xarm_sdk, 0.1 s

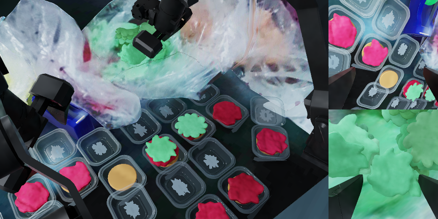R 469 -301 68, 33 2 -94, 11 -99 2, 69. L 387 94 151, 9 -27 -96, 24 -93 29, 86. Camera 26 210 635, 40 -48 -78, -78 -62 -1
right.set_servo_cartesian([468.8, -301.4, 67.6, 178.8, -19.6, 6.6])
right.set_gripper_position(684)
left.set_servo_cartesian([387.1, 93.8, 150.6, 163.2, -1.2, 14.9])
left.set_gripper_position(848)

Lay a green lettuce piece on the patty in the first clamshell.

right.set_servo_cartesian([468.7, -301.3, 67.2, 178.8, -19.6, 6.6])
right.set_gripper_position(417)
left.set_servo_cartesian([387.1, 93.6, 150.6, 163.2, -1.2, 14.8])
left.set_gripper_position(850)
